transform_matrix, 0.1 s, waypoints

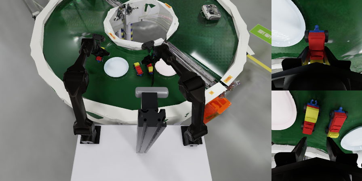R 465 -51 112, 39 20 -90, -47 88 0, 42. L 525 286 101, 47 1 -88, 18 98 11, 31. Camera -191 30 936, 47 0 -88, 3 -100 1
right matrix: -0.792 -0.468 0.392 0.465 -0.422 0.884 0.203 -0.051 -0.442 -0.005 -0.897 0.112; gripper: 0.042
left matrix: -0.862 0.184 0.472 0.525 0.213 0.977 0.009 0.286 -0.459 0.108 -0.882 0.101; gripper: 0.031

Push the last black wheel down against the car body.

right matrix: -0.793 -0.463 0.395 0.465 -0.415 0.886 0.206 -0.051 -0.445 0.000 -0.895 0.112
left matrix: -0.955 0.032 0.296 0.513 0.034 0.999 -0.001 0.312 -0.296 0.009 -0.955 0.081; gripper: 0.015
